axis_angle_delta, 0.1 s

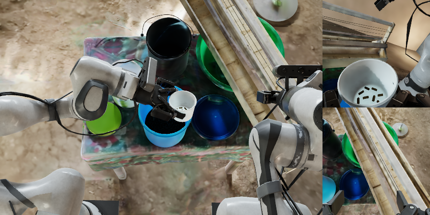R 346 -332 392, 48 1 -88, 2 -100 -1, 88. L 336 -65 298, -21 -91 -35, -92 7 38, 77. Camera -75 -2 1471, 33 1 -94, 2 -100 0

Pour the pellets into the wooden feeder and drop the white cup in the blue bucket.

left position: 3.7 -7.6 -0.8; rotation: 0.14 0.96 0.23 17.6; gripper: 3.7
